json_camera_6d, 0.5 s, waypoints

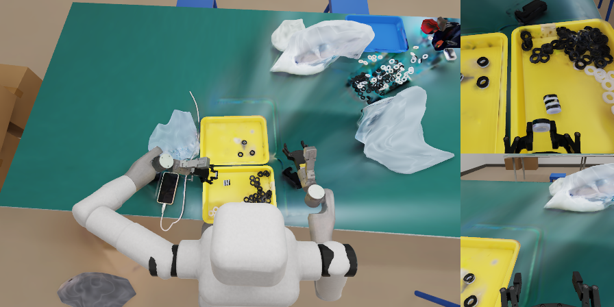R 281 -35 1161, -16 -79 59, 99 -15 6, 70. L -72 97 1207, 79 23 57, -3 94 -34, 23. Camera 1226, -1 -36 -93
{"right": {"position": [0.281, -0.035, 1.161], "rotation": [-0.042, -0.594, -0.804, 0.987, -0.150, 0.059], "gripper": 0.070}, "left": {"position": [-0.072, 0.097, 1.207], "rotation": [0.615, -0.251, -0.747, -0.027, 0.941, -0.338], "gripper": 0.023}}

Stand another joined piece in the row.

{"right": {"position": [0.281, -0.035, 1.161], "rotation": [-0.042, -0.594, -0.804, 0.987, -0.150, 0.059], "gripper": 0.070}, "left": {"position": [-0.067, 0.134, 1.229], "rotation": [0.499, -0.319, -0.806, 0.025, 0.935, -0.354], "gripper": 0.017}}
